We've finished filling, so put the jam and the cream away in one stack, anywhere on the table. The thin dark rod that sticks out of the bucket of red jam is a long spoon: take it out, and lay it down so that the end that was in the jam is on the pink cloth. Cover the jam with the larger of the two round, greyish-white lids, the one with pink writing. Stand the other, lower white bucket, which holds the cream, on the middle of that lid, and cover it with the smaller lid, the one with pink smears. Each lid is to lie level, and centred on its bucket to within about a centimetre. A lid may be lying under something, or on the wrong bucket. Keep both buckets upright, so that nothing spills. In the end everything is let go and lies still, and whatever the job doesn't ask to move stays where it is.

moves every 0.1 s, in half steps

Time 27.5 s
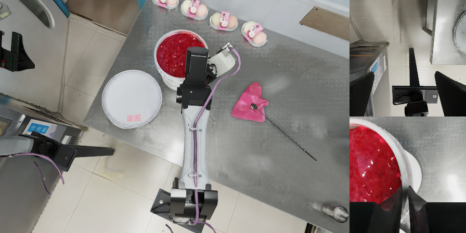C579 R523659324536566566565532432008 L380631321517588544592501462087

R579498432487504490493
R586498431487504487493
R590498431485506484493
R595496430487508483493
R599496429487510480493
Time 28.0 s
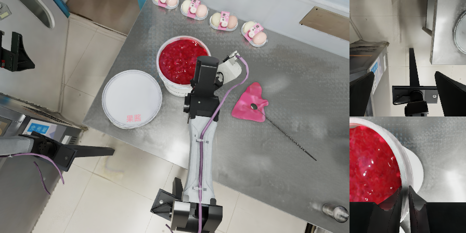C579 R526659318531568567566535434008 L380631321517588544592501462087

R602496427487512480493
R607496426486512478493
R612496426486514478493
R614496425486514475493
R617498426486516475493
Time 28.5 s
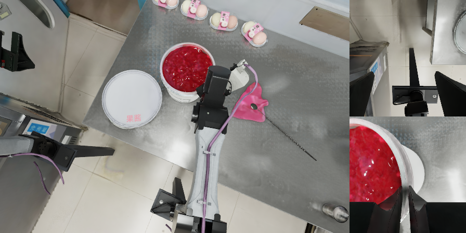C579 R530659311527568568568537436008 L380631321517588544592501462087

R618498424485518474493
R620498423485518474493
R623498421485520474493
R625498419487520473493
R626498418485522471493
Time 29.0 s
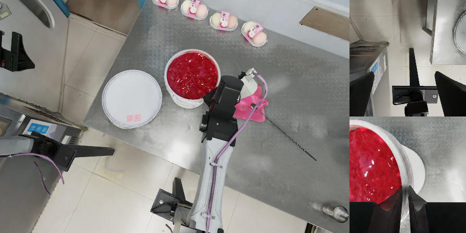C579 R535659305525568569568538438008 L380631321517588544592501462087

R626500418484522472493
R626500418484522472493
R629500419484524472493
R624500422484524469493
R621500425484526469493
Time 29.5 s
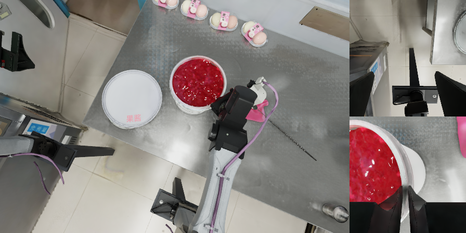C579 R540659298524568569569538439008 L380631321517588544592501462087

R605502440484526469493
R592504452482526471493
R581504461484526472493
R576504464484526472493
R573506467484526472493
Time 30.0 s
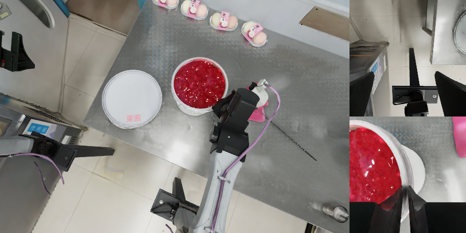C579 R541659297525568569569537438008 L380631321517588544592501462087

R568506470484526472494
R563506474485526474493
R559508478485524474494
R559508478486524478494
R559508478487522480494
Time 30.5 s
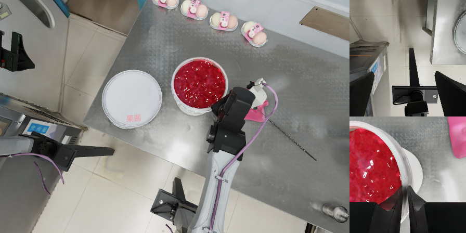C579 R541659297529568567569534436008 L380631321517588544592501462087

R559508478488522481494
R559508478488522481494
R559508478488520481494
R559508478488520481494
R559508478488520481494
R557508479488520481494
R557506479488520481494
R557508479488520481494
R557506479488520481494
R557508479488520481494
R557506479488520481494
R557506479488520481494
R500500500500500500494
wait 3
R514502492498504497494
R527502487496506495494
R540502480495508494494
R551502474493510490494
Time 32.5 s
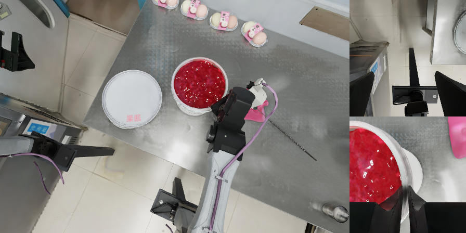C579 R541659297529568567569534436007 L380631321517588544592501462087

R561502468491514489494
R575502463491516484494
R587502459489520483494
R598502453487524480494
R599502452487524477494
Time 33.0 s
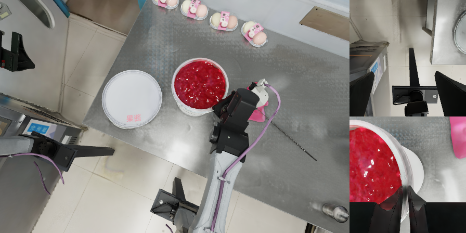C579 R542659297525568568570536438008 L380631321517588544592501462087

R600500453486526475494
R588504457486528475494
R577504466486528475494
R577504466486528475494
R571506471486528475494
R566506475486528475494
R563506477486528475494
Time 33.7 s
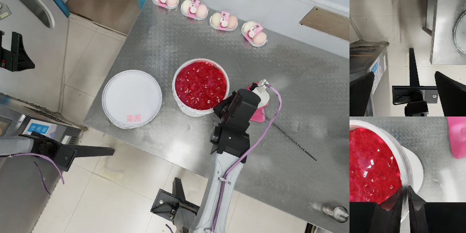C579 R543659296526569568570535438007 L380631321517588544592501462087

R558508481487528477494
R552508483489526479494
R549508485490526480494
R549508485489524483494
R549510485491522484494
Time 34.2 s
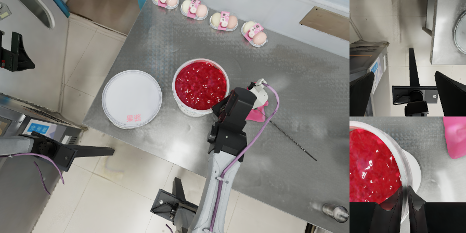C579 R543659296530568566570531436007 L380631321517588544592501462087

R549508485491522484494
R549508485491522484494
R549510485492522486494
R549510485492520486494
R549510485492520486494
R549510485492520486494
R549510485492520486494
R549510485492520486494
R549510485492520486494
R549510485492520486494
R549508485492520486494
R500500500500500500494
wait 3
R502500499500502500524
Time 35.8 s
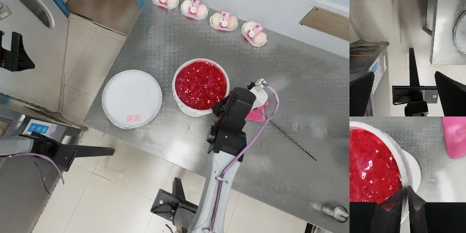C579 R543659296531569566570531435010 L380631321517588544592501462087

R502500499500500500524
R500500500500500500518
R485498507502494503500
R482500509502492503500
R482500509502492503500
R483500508502494503500
R488500507502494503500
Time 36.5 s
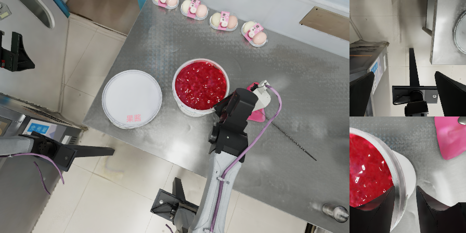C579 R545659295534569564568529433030 L380631321517588544592501462087

R489500506502494503500
R491500504
R492500503
R496500501
hold
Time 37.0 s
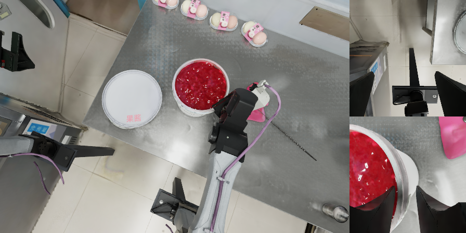C579 R544659295532569565569531434030 L380631321517588544592501462087

hold
hold
hold
R497468500499500498512
R496440498499500498512
R486424495502494486507
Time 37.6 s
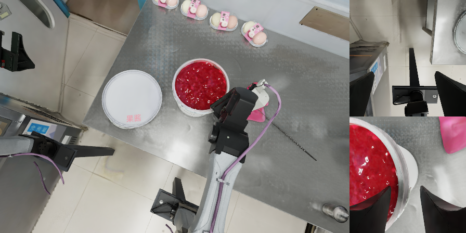C579 R542656294531571564569529434042 L380631321517588544592501462087

R480426497508488471500
R467450483502484460500
R465466471500482454500
R468482464497484450500
R472492463495484448500
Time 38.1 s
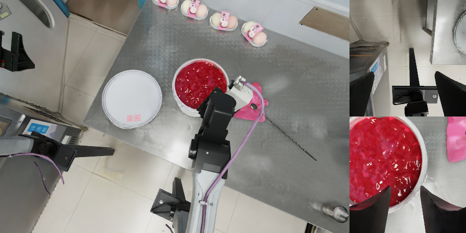C579 R531648292534559573584516448042 L380631321517588544592501462087

R469492463494486446500
R468494462493486445500
R464494462493488445500
R465494464496488445500
R463496465496488445500
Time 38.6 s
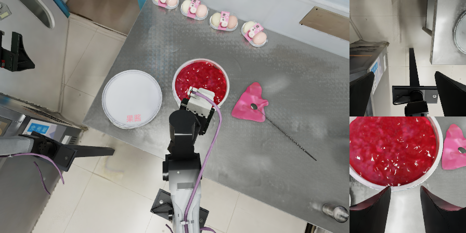C579 R517647286537548580593488464042 L380631321517588544592501462087

R463496465496490445500
R460498465496490445500
R460500465497492444500
R459502463497492444500
R459504463496492442500
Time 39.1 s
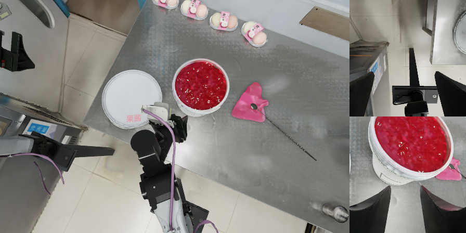C579 R502648281535535587589460480042 L380631321517588544592501462087

R459504463497492444500
R459506463499492443500
R459508463499492443500
R459510463498494441500
R459514466496494442500
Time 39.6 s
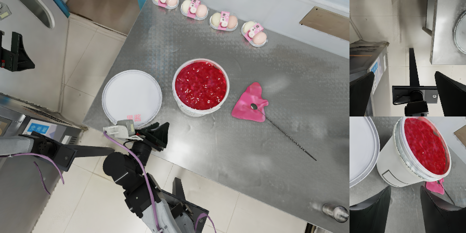C579 R487649275529521593576435491042 L380631321517588544592501462087

R457522470495494441500
R455528471495492438500
R454532470494490436500
R455536471493490435500
R455538474493490435500
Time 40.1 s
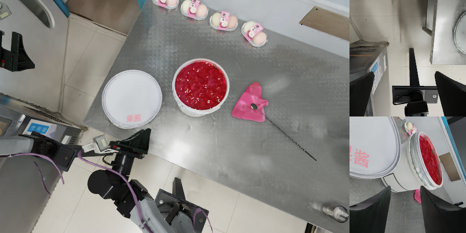C579 R472654270520511597554416498042 L380631321517588544592501462087

R456540478495490434500
R457542480495490434500
R461544482493490435500
R468540484494492439500
R474534489495494448500
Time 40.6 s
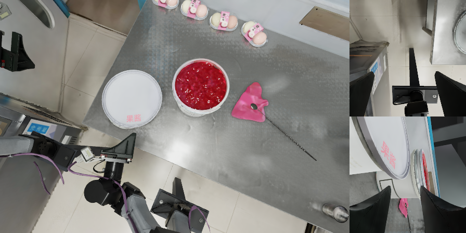C579 R461661266510505599526404502042 L380631321517588544592501462087

R488526494495498461500
R491524494494498466500
R491522494498498474500
R486524495497498477500
R488526497496498475500
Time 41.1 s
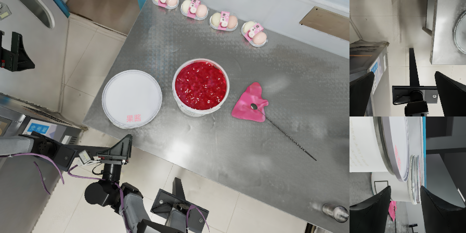C579 R457663265507505600511401504042 L380631321517588544592501462087

R488524497496498478500
R488522497497498480500
R488522497498498481500
R492520499498498484500
R494518499496500485500
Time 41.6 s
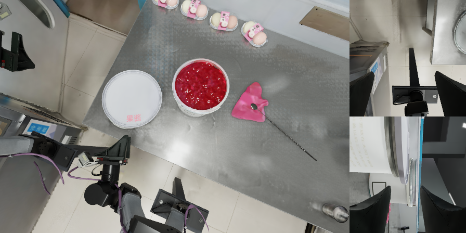C579 R455665265505504600504400504042 L380631321517588544592501462087

R497516500497500490500
R498514501498500491500
R498516501497502492500
R498516501497502492500
R500512500498502494500
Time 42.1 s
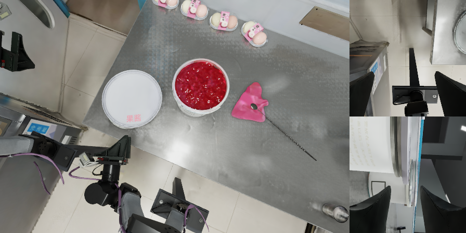C579 R455667265505505600500400505042 L380631321517588544592501462087

R500504500
hold
hold
hold
R501498517
R502498532
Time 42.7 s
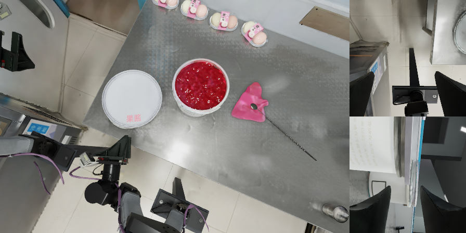C579 R455668265505505600498400506042 L380631321517588544592501462087

R500496540
R500492536
R497492532
R496492531
R497492532
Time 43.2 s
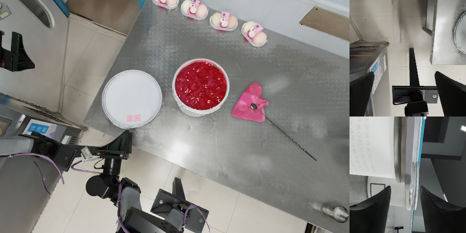C579 R455668270506506600498400506042 L380631321517588544592501462087

R499490531
R499490531
R499492531
R496492528
R497492522
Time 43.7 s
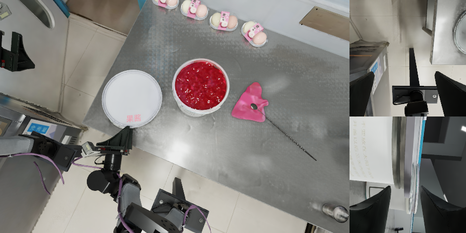C579 R455668273506506600498400506042 L380631321517588544592501462087

R498492517
R498492514
R498492514
R500492513
R500494510
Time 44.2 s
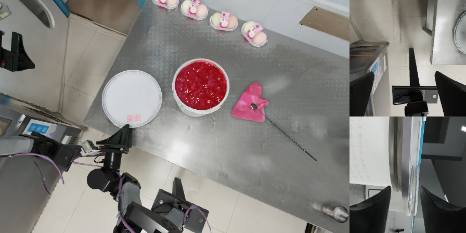C579 R455667275506505600499400506042 L380631321517588544592501462087

R499496506
R498498504
hold
hold
hold
